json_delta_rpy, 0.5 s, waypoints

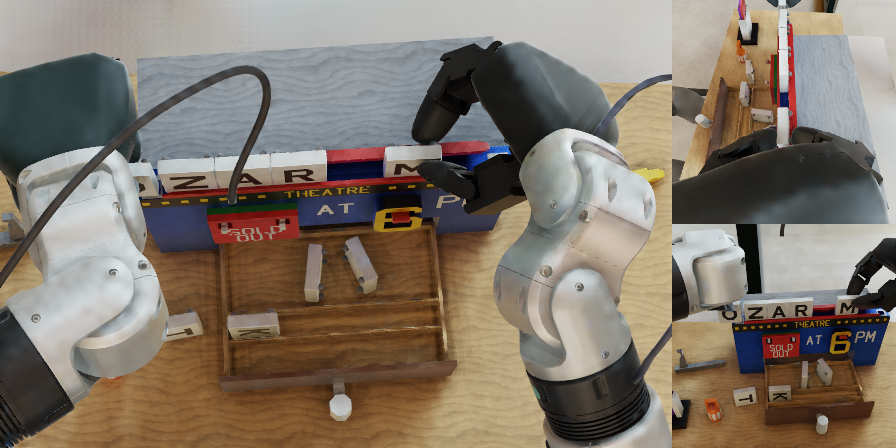R 400 -68 235, -6 72 -69, 100 8 -1, 12, tips -25 70 123, -25 90 121, -58 39 54. L 382 132 238, 1 -9 -100, 100 8 0, 9, tips 12 73 122, 10 84 121, 46 35 50. Camera 144 -8 880, 31 0 -95, 2 -100 0

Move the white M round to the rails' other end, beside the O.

{"right": {"position": {"x": 9.1, "y": -91.3, "z": 6.1}, "rotation": {"roll": 0.5, "pitch": -0.6, "yaw": 0.2}, "grip": 0.00, "index": {"index_x": -0.1, "index_y": 0.2, "index_z": 0.1}}, "left": {"position": {"x": -0.2, "y": 0.2, "z": -0.1}, "rotation": {"roll": -0.1, "pitch": 0.1, "yaw": 0.0}, "grip": 0.00, "index": {"index_x": 0.1, "index_y": 0.3, "index_z": 0.1}}}
